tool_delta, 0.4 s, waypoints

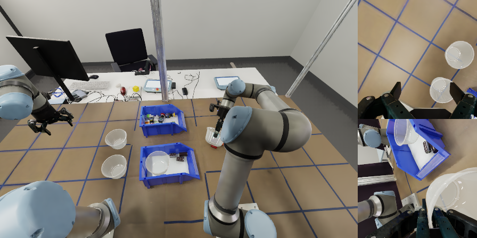R 212 701 509, -36 62 -70, 28 79 55, 7. L -568 552 438, -2 100 4, 82 0 58, 90. Camera 901, 0 74 68, 100 0 0

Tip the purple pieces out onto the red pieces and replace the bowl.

R500495505486500500499 L500500500
